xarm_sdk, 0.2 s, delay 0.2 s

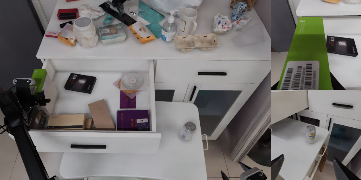R 253 -279 209, 84 48 -26, 49 -87 0, 88. L 441 564 319, 89 10 -45, 11 -99 1, 49. Camera -33 71 1076, 58 8 -81, 13 -99 0
right.set_servo_cartesian([253.0, -279.2, 209.5, -179.7, -75.0, 29.1])
right.set_gripper_position(850)
left.set_servo_cartesian([441.1, 563.8, 319.3, 178.8, -63.1, 7.5])
left.set_gripper_position(472)

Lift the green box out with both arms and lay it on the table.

right.set_servo_cartesian([254.3, -278.2, 211.0, -180.8, -75.1, 30.4])
left.set_servo_cartesian([440.5, 562.5, 323.4, 179.8, -63.5, 6.4])
left.set_gripper_position(54)
